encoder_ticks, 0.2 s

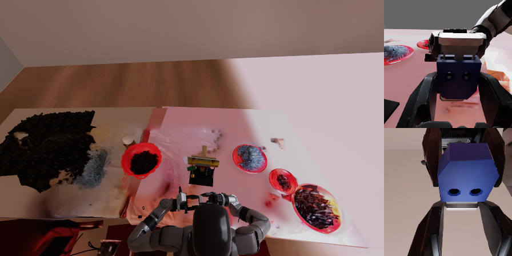R joints -40 -39 73 11 -100 49 -67, 185 17 193, -15 88 44, -99 -16 0, 33. L joints -3 58 -24 -22 -47 -12 -47, 184 30 161, 14 -99 0, -99 -14 0, 37. Camera -116 58 1077, 65 3 -76, 6 -100 1
1596,1600,2878,2173,910,2607,1282,33,2017,2709,1776,1794,1513,1917,1508,37

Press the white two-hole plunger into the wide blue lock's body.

1596,1601,2878,2176,911,2609,1280,23,2017,2709,1776,1794,1513,1917,1508,25
